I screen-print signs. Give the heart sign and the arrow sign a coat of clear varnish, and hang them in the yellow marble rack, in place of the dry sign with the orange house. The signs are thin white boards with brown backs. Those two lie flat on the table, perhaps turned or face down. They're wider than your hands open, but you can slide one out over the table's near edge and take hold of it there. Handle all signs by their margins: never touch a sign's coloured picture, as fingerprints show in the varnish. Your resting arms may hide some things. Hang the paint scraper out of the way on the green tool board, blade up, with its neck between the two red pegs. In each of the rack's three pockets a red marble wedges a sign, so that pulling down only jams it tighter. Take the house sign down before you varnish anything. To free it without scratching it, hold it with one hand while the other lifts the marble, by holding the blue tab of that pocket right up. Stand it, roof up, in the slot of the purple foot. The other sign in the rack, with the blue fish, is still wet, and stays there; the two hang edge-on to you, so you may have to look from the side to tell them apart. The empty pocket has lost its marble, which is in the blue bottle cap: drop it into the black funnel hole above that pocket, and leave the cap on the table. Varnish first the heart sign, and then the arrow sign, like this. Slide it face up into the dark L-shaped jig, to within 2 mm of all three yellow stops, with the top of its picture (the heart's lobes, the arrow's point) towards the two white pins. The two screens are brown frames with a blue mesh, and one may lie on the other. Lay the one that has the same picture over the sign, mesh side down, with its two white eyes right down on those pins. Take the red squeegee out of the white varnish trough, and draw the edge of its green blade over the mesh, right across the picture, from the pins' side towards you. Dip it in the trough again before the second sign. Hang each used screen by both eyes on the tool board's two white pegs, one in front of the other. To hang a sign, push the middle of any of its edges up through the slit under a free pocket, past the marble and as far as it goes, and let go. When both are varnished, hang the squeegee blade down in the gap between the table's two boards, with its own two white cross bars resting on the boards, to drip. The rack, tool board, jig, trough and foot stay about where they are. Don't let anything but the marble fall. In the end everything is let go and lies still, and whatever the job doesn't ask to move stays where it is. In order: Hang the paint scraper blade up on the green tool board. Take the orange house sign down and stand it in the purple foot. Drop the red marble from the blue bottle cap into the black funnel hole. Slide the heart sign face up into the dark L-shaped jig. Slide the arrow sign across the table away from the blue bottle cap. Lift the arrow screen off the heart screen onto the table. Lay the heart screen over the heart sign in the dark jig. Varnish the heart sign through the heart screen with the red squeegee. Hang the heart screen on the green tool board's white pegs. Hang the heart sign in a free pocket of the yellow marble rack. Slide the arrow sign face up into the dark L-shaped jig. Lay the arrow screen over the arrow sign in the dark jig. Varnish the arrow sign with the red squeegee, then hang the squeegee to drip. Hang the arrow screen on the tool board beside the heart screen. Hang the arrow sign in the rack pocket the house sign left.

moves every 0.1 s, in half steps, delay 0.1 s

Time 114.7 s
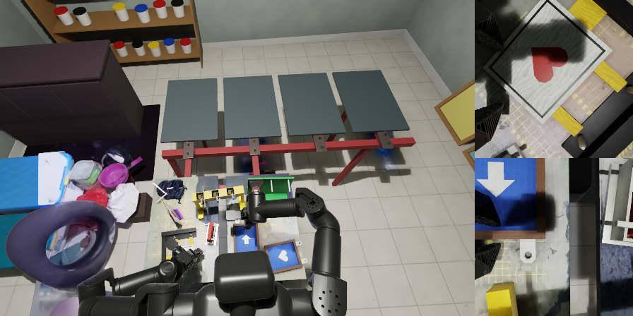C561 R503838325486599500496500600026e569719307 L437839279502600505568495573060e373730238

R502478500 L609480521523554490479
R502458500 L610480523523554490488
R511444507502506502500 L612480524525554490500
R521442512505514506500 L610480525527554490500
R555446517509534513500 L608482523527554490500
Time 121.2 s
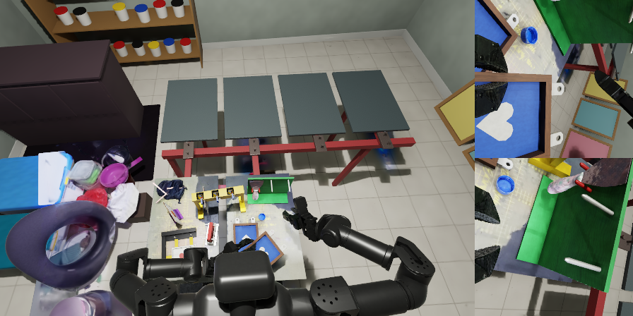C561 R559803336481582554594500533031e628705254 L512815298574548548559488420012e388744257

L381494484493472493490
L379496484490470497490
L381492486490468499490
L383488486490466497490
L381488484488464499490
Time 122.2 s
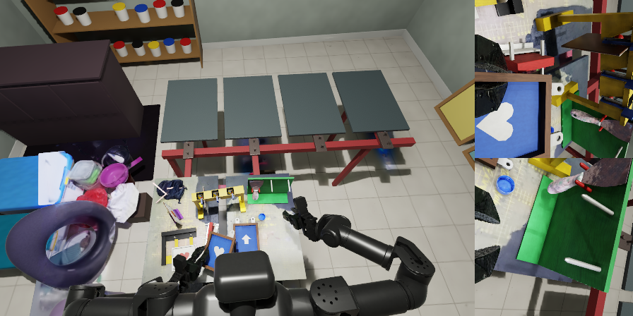C561 R559803336481582554594500533031e628705254 L451811292537556574593476471012e369717232

L383510480487464509490
L383518478487466513490
L390526477487470515490
L390536477486474519490
L398544477488480523490
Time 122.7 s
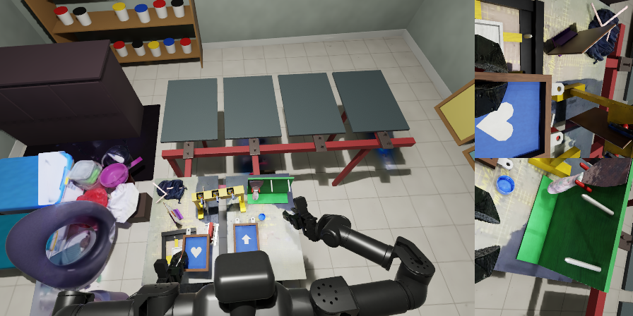C561 R559803336481582554594500533031e628705254 L422815287508567574599485503012e367708228

L404548478490484523490
L433548484493490517490
L461544491495494510490
L484530497
L492520499
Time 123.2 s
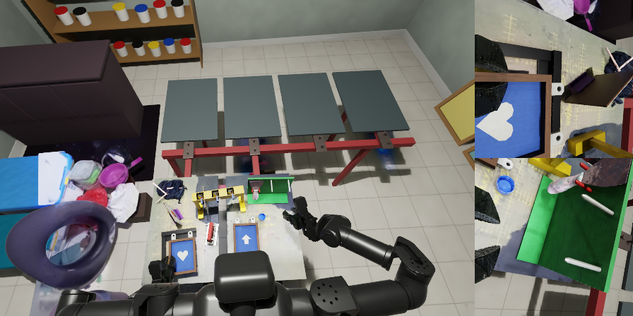C561 R559803336481582554594500533031e628705254 L405826283490572569599500514012e367711228

L498510500
hold
hold
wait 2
L502506500
L502512500
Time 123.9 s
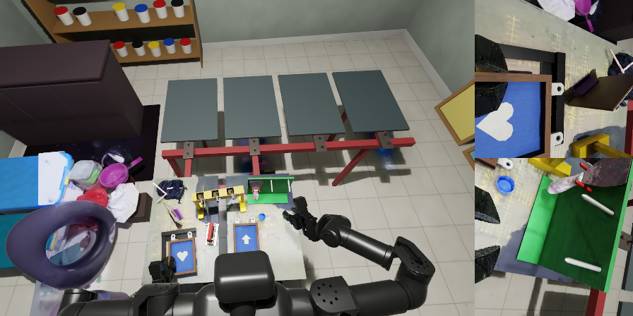C561 R559803336481582554594500533031e628705254 L404829283490572569599500514012e368713229

L502510498
L500508498
L498508500
L498510500
L500512500
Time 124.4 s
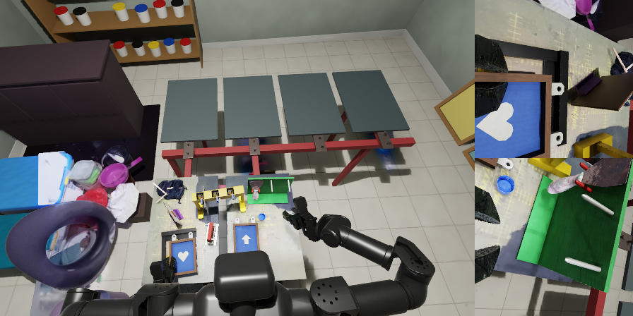C561 R559803336481582554594500533031e628705254 L404831283490572569599500514012e368715229

L500512500
L500512500
L500512500
L500514498
L498516500
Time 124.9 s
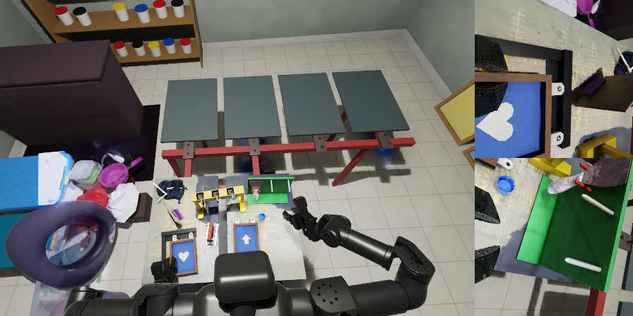C561 R559803336481582554594500533031e628705254 L405834283490572569599500514012e369718230

L500516500
L500510500
L500508500
L498508500
L500506500
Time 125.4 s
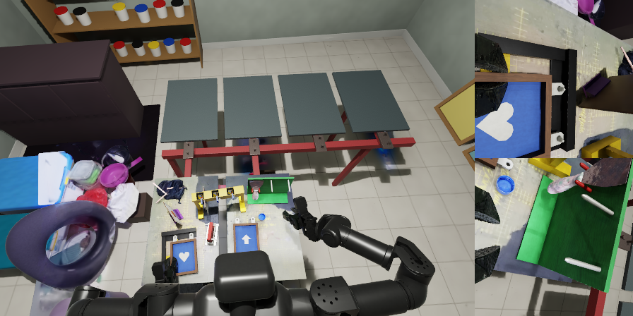C561 R559803336481582554594500533031e628705254 L404837283490572569599500514012e369721231

hold
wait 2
L500502500502500500533
L500502500502500500533
L500500498500500500528
L498500498498500500511
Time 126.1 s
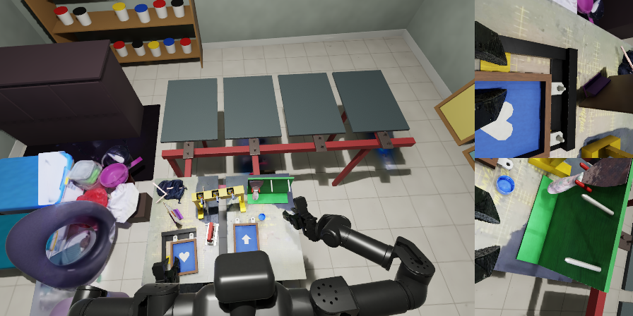C561 R559803336481582554594500533031e628705254 L405837283490571569599499514037e370722231

hold
hold
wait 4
L500480496
L501460492
L508450495502500500500
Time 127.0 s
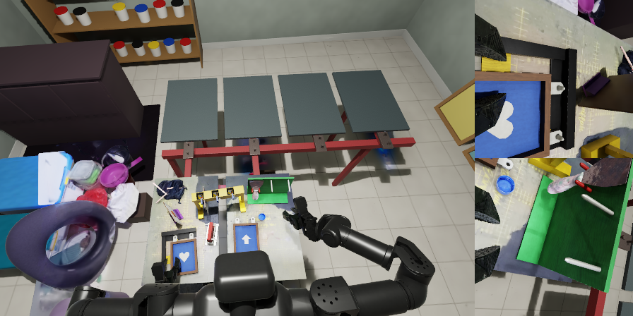C561 R559803336481582554594500533031e628705254 L405835282491572569599499514043e369719230

L520450500502502500500
L551450518504506500500
L571448536508508501500
L588446550510510497500
L592446552510512499500
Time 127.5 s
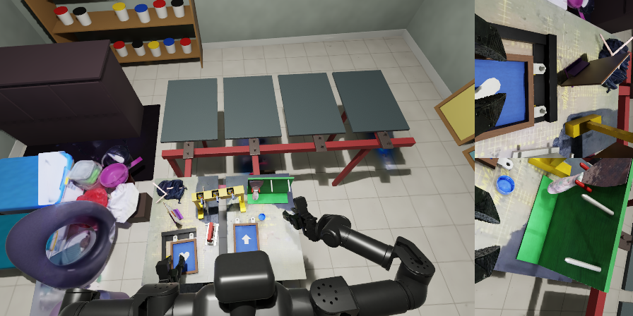C561 R559803336481582554594500533031e628705254 L415823285493570572600500509043e368714230

L596450554510512499500
L600456557510512497500
L604466557512512497500
L603472559512514499500
L602480555510514499500
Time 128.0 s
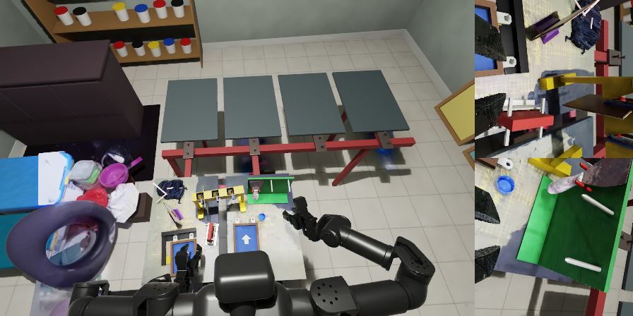C561 R559803336481582554594500533031e628705254 L439813298501564577600500498043e370722235

L594482554512512499500
L567500544508508499500
L537518535
L512522523
L505516514
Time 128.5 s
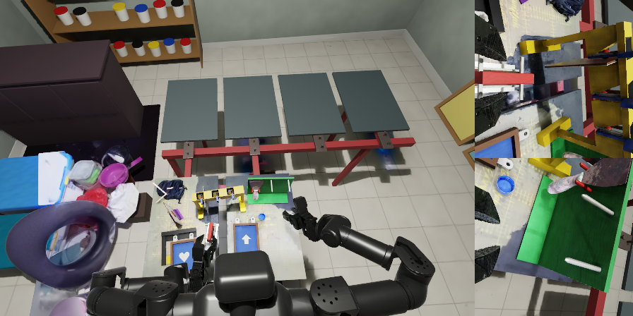C561 R559803336481582554594500533031e628705254 L456813308507559580600500491043e376734243

L499508508
L500502504
hold
hold
L501512512
L500524522
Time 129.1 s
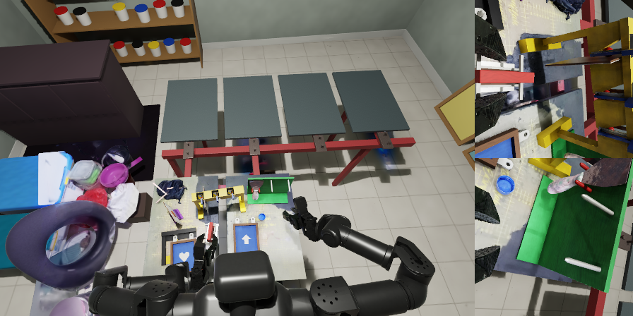C561 R559803336481582554594500533031e628705254 L456815309507559580600500491043e377736244

L500528524
L500528520
L501522514
L499516510
L500508504
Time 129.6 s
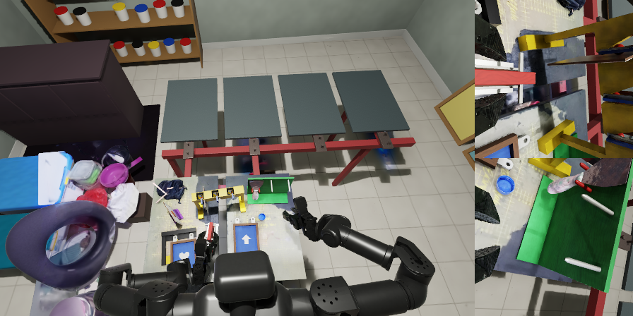C561 R559803336481582554594500533031e628705254 L456821314507559580600500491043e379739246

hold
hold
hold
L500500500502500500467
L500500500502500500467
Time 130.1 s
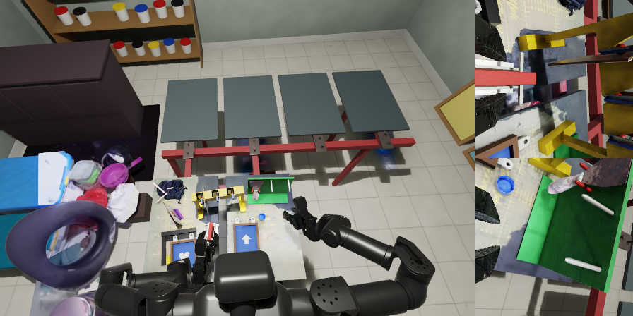C561 R559803336481582554594500533031e628705254 L456822314507559581600500491040e380739246

L500502498500500500474
L500500498500500500490
L500500498500500500493
L500500498500500500493
L500500500500500500493
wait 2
L500478500
L500454498
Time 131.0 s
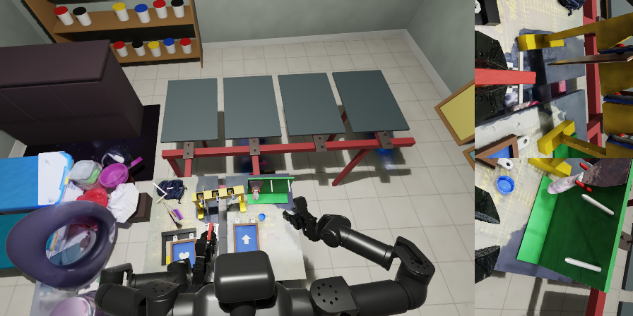C561 R559803336481582554594500533031e628705254 L456821314507558581600500491018e379738246

L498432500502502500490
L496426500502504500490
L476444478504526502490
L458464456506548504490
L427488438505556510490
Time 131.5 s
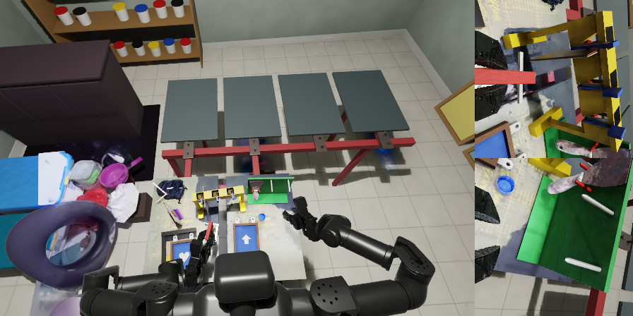C561 R559803336481582554594500533031e628705254 L455807310520557580597500476018e372726241

L427490436505558510490
L418502445505558512490
L420506455507560511490
L418514475509560511490
L419520487509560511490
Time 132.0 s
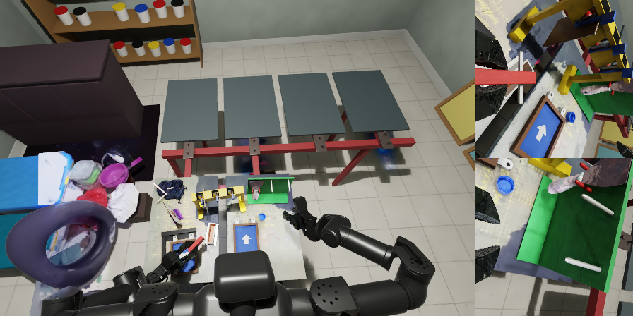C561 R559803336481582554594500533031e628705254 L440806294558555560568508427018e367701227

L418524501509560509490
L419530509509560509490
L430532516509552509490
L440532517507544507490
L465538513506524504490
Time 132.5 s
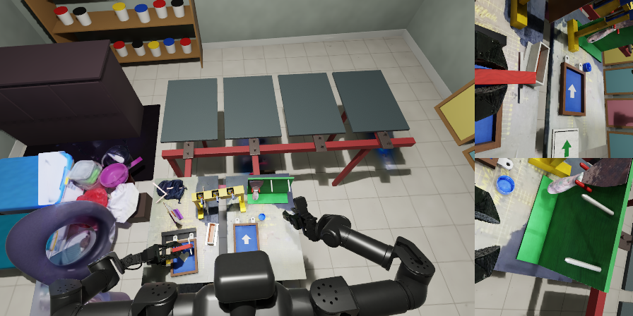C561 R559803336481582554594500533031e628705254 L423813291578556526521516404018e367708233

L483544513504508502490
L496532502
L498524498
L498512498
L500504498
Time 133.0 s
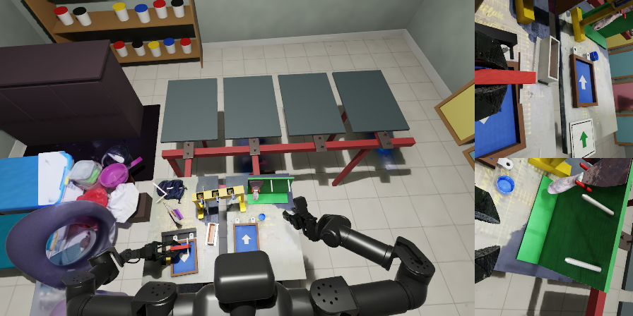C561 R559803336481582554594500533031e628705254 L419821293579557521513518403018e369718239

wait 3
L500502500
L500504500
L502506500
L502508500
L502508500
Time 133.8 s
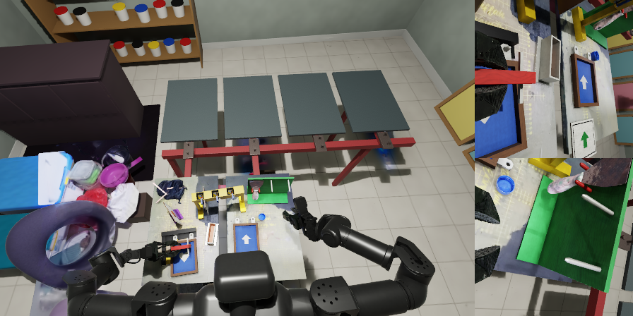C561 R559803336481582554594500533031e628705254 L419822293579557521514518403018e369719239

L500506500
L500500500
hold
hold
hold
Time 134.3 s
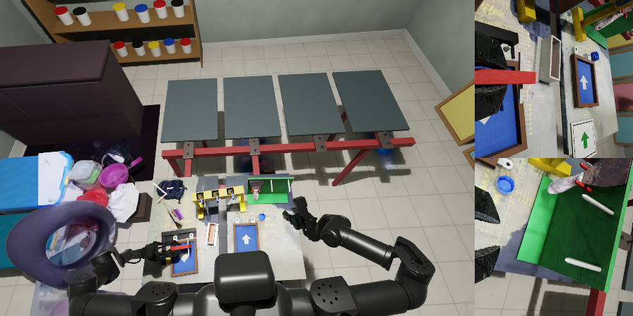C561 R559803336481582554594500533031e628705254 L419822293579557522514518403018e370719240

hold
L501500492
L501502484
L502504480
L504508476
L504508474
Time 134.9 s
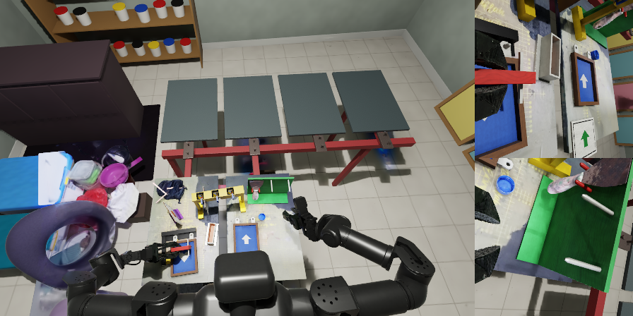C561 R559803336481582554594500533031e628705254 L419822292579557522514519403018e369719239

L505508470
L503508466
L503508466
L503506466
L503506466
